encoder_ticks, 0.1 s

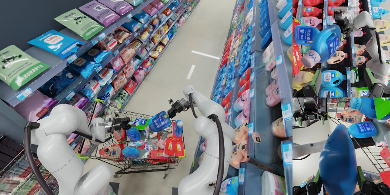R joints -18 61 18 -71 33 78 -47, 558 -131 1099, -58 74 -33, 19 -27 -95, 68. L joints 48 35 -35 -138 -83 108 76, 477 112 1139, 27 -96 0, 0 0 100, 87. Camera -77 6 2151, 63 3 -78, 7 -100 2
1847,2738,2253,1238,2424,2935,1515,68,2598,2444,1648,480,1109,3276,2917,87

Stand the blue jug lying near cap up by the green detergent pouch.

1772,2710,2283,1140,2539,2921,1526,26,2598,2444,1648,480,1109,3276,2917,87
